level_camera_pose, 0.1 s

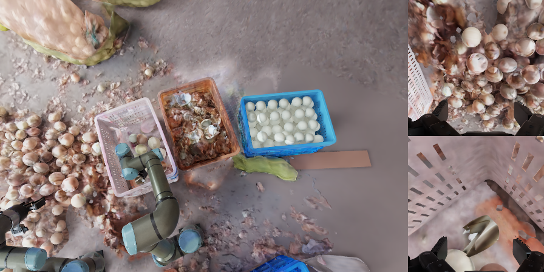R -406 1524 233, 6 95 -32, -95 15 26, 86. L -803 1192 65, -11 89 45, -97 1 -25, 88. Camera 1612, 1 95 31, 100 -1 0
R399881308506595468405515526086 L299798266489589545403501475088

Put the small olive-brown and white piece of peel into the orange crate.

R399886307505595468405514526086
